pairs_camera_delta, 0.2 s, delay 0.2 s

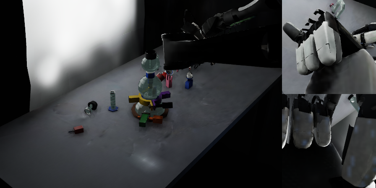R 185 -122 1585, -82 50 -30, 21 -23 -95, 22, tips 44 98 68, 46 49 73, 27 74 5, 40 74 -9, 51 73 -27. L 99 -120 1332, -74 66 12, 5 -12 99, 26, tips 36 -99 69, 35 -47 70, 12 -75 5, 24 -76 -10, 38 -77 -26. Camera 737, 0 -86 -51

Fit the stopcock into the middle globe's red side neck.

R: rotation rx=+0.1 ry=+0.0 rz=+0.0 grip=+6 thumb thumb_x=+0 thumb_y=+0 thumb_z=+0 index index_x=+0 index_y=+1 index_z=+0 ring ring_x=+0 ring_y=+0 ring_z=+0 | L: position x=-34 y=-1 z=+51 rotation rx=+11.2 ry=+9.3 rz=+1.6 grip=+26 thumb thumb_x=-1 thumb_y=-6 thumb_z=+1 index index_x=+0 index_y=+5 index_z=+2 little little_x=+0 little_y=+0 little_z=+0
